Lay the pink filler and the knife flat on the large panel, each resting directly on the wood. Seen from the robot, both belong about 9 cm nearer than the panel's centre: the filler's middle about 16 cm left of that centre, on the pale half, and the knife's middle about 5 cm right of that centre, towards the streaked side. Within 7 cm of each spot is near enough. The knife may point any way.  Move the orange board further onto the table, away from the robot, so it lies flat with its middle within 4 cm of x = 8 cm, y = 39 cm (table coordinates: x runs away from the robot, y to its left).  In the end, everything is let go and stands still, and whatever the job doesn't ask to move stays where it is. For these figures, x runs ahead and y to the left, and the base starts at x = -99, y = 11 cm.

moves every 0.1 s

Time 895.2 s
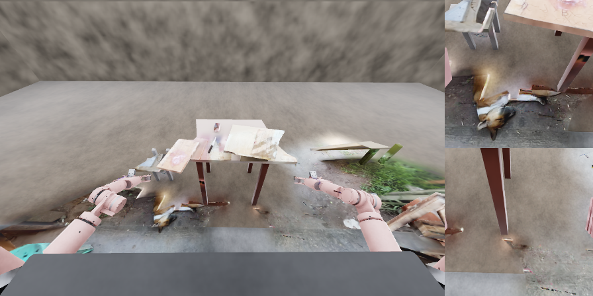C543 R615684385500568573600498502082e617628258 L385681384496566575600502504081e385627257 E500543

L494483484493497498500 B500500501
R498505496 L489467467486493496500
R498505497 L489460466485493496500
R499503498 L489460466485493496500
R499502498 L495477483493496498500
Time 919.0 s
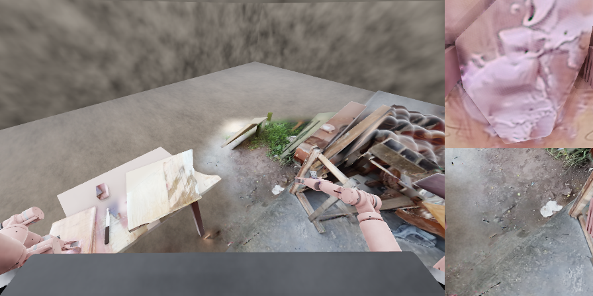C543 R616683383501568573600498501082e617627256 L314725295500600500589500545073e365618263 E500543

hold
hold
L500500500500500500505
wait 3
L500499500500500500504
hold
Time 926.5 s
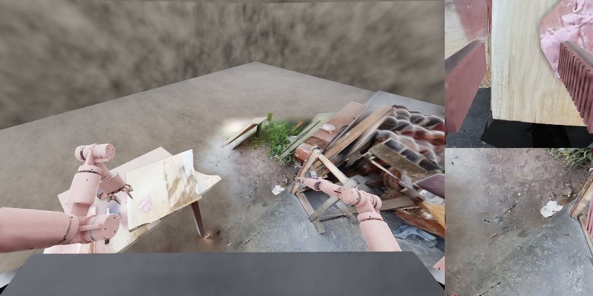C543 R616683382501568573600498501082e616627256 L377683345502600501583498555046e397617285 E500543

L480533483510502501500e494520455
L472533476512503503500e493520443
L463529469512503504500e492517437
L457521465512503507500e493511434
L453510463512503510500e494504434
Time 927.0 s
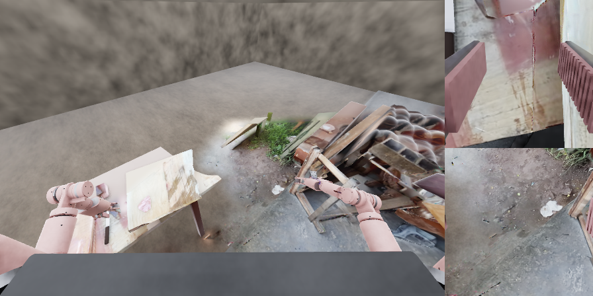C543 R616683383501568573600498501082e616627256 L358696333494596526588493547046e393626256 E500543

L454500462510503510500e496499438
L457493465508502510500e496495448
L467491473506501509500e498494460
L481494483503501505500e499495477
L493498493e500498492
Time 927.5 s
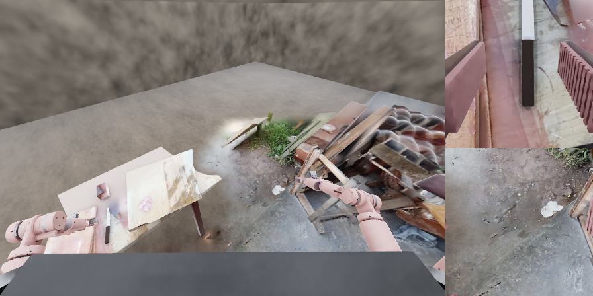C543 R616683383501568573600498501082e617627256 L342694320482591538590500544046e392624234 E500543

L499500498
L500500500
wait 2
L500504501e501500501
L498514504e500501504
L497525508500499500500e499502507
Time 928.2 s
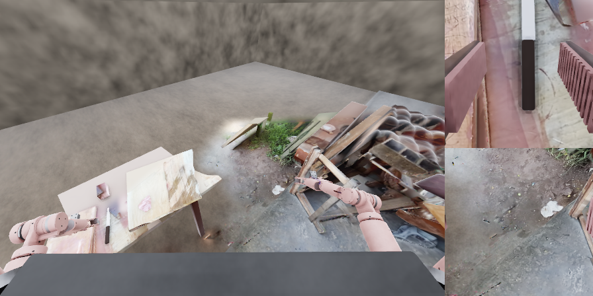C543 R616683383501568573600498501082e616627256 L341698321482591538590500544046e392624235 E500543

L498534510e499502510
L498540510500499500500e498503512
L500541509e498503513
L501539507e498502513
L502535505e499502512
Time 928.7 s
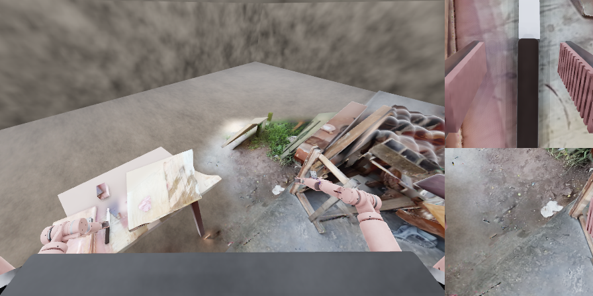C543 R616683383501568573600498501082e617627256 L341717325481591538589500545046e392625241 E500543

L503526503e499501509
L502515501e499501505
L500505501e500500502
hold
hold
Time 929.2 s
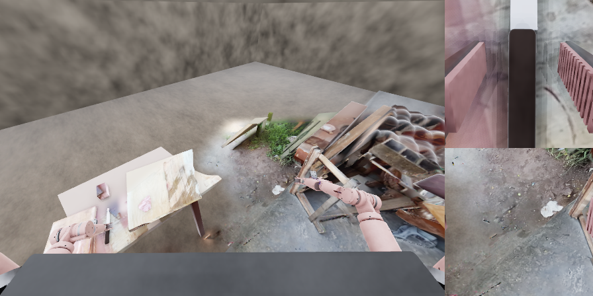C543 R616683383501568573600498501082e617627256 L342725326481591538589500545046e391625243 E500543

hold
hold
L500500500500500500460
L500500500500500500460
L500500500500500500467
L500500500500500500484
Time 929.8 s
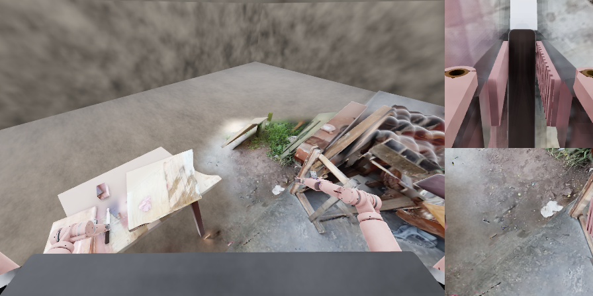C543 R616683383501568573600498501082e617627256 L342725326481591538589500545017e392625243 E500543

L500500500500500500484
L500500500500500500484
L500489500
L500478500
L508464507
L517454511
L526455517498507498490
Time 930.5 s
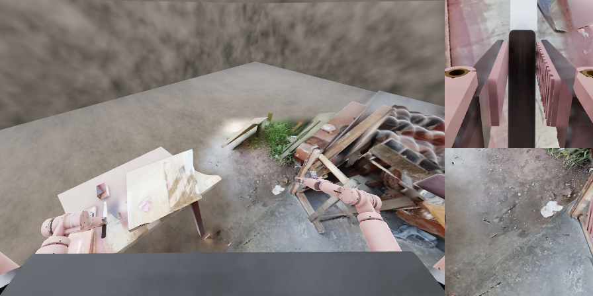C543 R616683383501568573600498501082e616627256 L346707329482591537590500543017e394625243 E500543

L532459521497515497490
L531458524497517497490
L531459523497517496490
L531459523497517496490
L531459523497517496490
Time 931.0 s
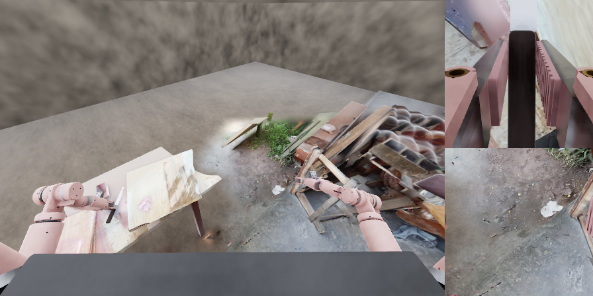C543 R616683383501568573600498501082e617627256 L364685340501595532599494513017e387626254 E500543

L517476516499509498490
L502494505
hold
hold
hold
L503502503e500500502
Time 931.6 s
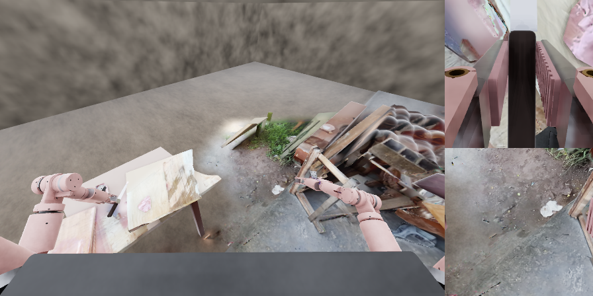C543 R616683383501568573600498501082e616627256 L367681343503595532600494508017e385625260 E500543

L511506510499500498490e503500508
L522511518499500496490e507499515
L533515527499500496490e511499521
L542518532498501496490e514497526
L550517536498502496490e517495531
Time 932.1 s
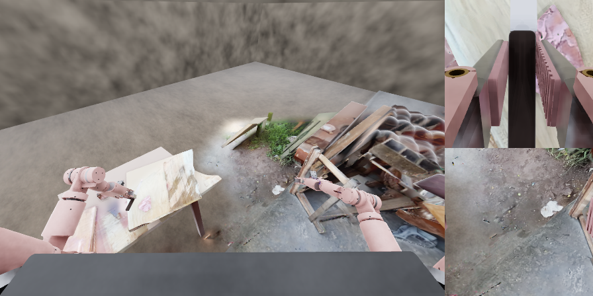C543 R616683383501568573600498501082e616627256 L383689356510595529599488508017e389624270 E500543

L555515538498502497490e519493533
L558513538499503498490e520490534
L559509536500504499490e520488533
L557505534500505500490e520485533
L552503531500505501490e520483532
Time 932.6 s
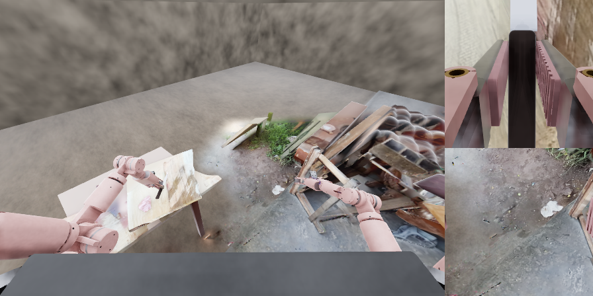C543 R616683383501568573600498501082e616627256 L413696375513596527599486502017e400618287 E500543

L545499528501505502490e519483528
L537498522501505503490e516484523
L530496518502503503490e513486518
L521496514502503503490e510490512
L511498508e506493508
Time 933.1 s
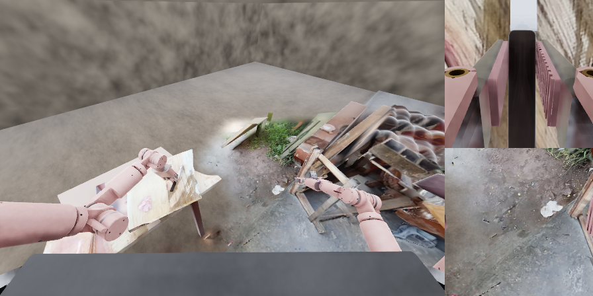C543 R616683382501568573600498501082e616627256 L429695385510595528599491496017e407610298 E500543

L504499502e502498503
hold
hold
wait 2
L501509499e500500500
L502526497e500500500
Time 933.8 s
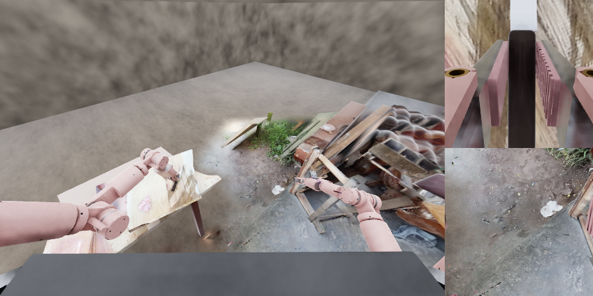C543 R616683383501568573600498501082e616627256 L430698386510595529599491495017e407610299 E500543

L502528495e501500500
L501513496e501501499
L500503499
hold
hold
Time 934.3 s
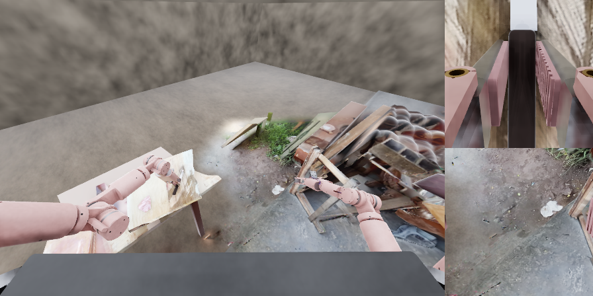C543 R616683383501568573600498501082e616627256 L430703384510595528599491495017e408610299 E500543

hold
L500500500500500500528
L500500500500500500528
L500500500500500500522
L500500500500500500505
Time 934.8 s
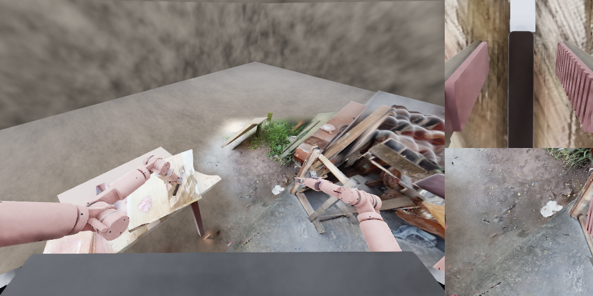C543 R616683383501568573600498501082e616627256 L430703384510595528599491495043e408610298 E500543

hold
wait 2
L500482498
L499465497
L495462482500500500538
L492460468500500500538
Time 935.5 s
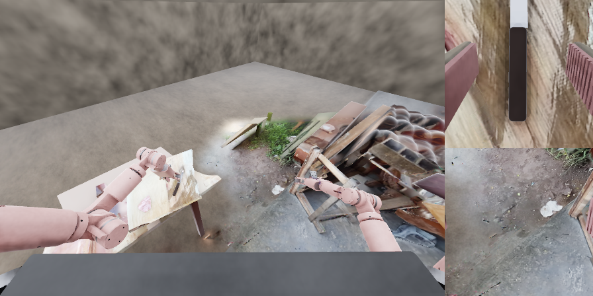C543 R616683383501568573600498501082e616627256 L429688379510595528599491495064e408614293 E500543

L492461464501500499526
L491460464501500499508
L496478481
L500497496
hold
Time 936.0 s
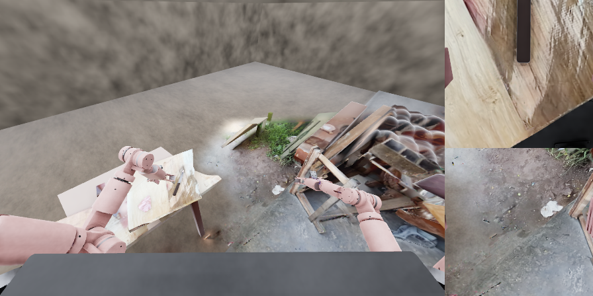C543 R616683383501568573600498501082e616627256 L426676368510595529599490496080e409619284 E500543

hold
hold
hold
hold
hold
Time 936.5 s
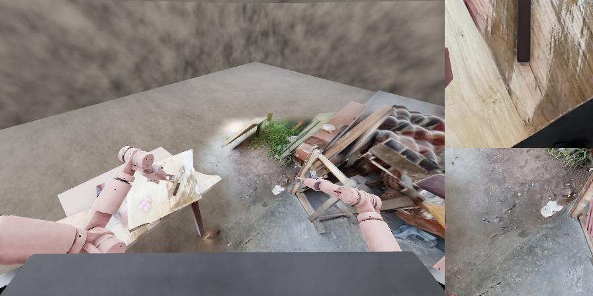C543 R616683383501568573600498501082e616627256 L426676368510595529599490496080e409619284 E500543

hold
hold
hold
hold
hold
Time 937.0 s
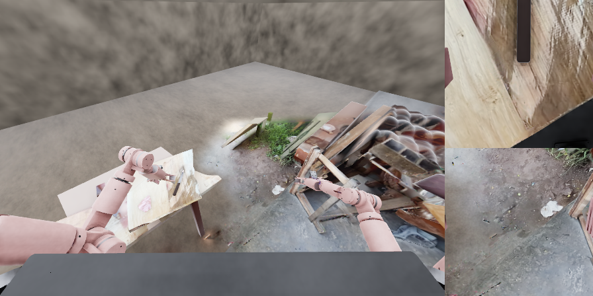C543 R616683383501568573600498501082e616627256 L426676368510595529599490496080e409619284 E500543

hold
hold
hold
hold
hold
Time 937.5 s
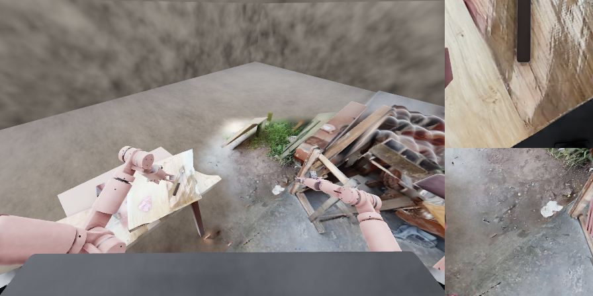C543 R616683383501568573600498501082e616627256 L426676368510595529599490495080e409619284 E500543

done
